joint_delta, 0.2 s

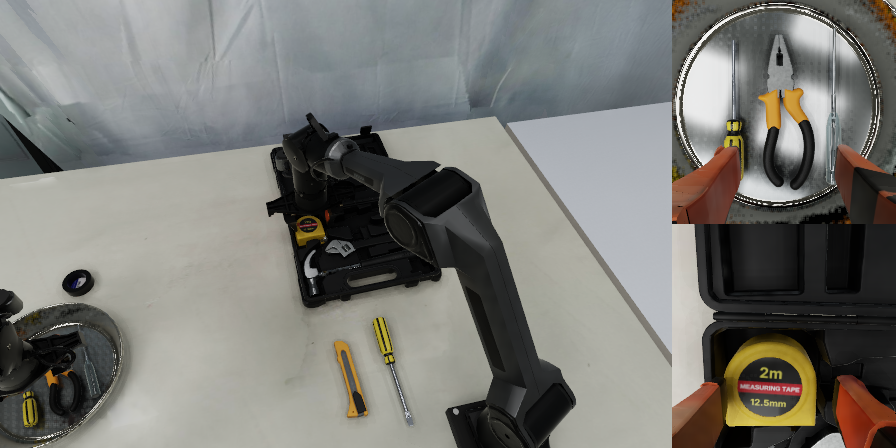R joints 25 132 -104 -4 61 26, 440 -93 50, 12 -1 -99, 4 -100 1, 62. L joints 12 77 -26 12 28 -20, 213 350 81, 25 10 -96, 32 -95 -1, 59. Camera -92 -15 717, 60 -15 -78, -21 -98 2

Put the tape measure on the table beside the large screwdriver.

R499504502500488500501 L505464469472564530501
